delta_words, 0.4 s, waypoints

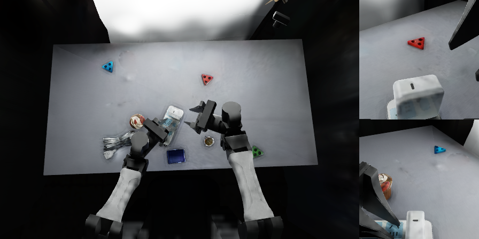R 37 791 131, -85 38 37, 39 0 92, 51. L -49 860 116, 60 33 73, 77 1 -64, 26. Camera 910, 0 99 15, 100 0 0

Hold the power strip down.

R left 41 down 37 away 15 tipaway 1 open 1 L left 5 down 32 near 11 tipnear 4 ccw 1 tipleft 1 open 1
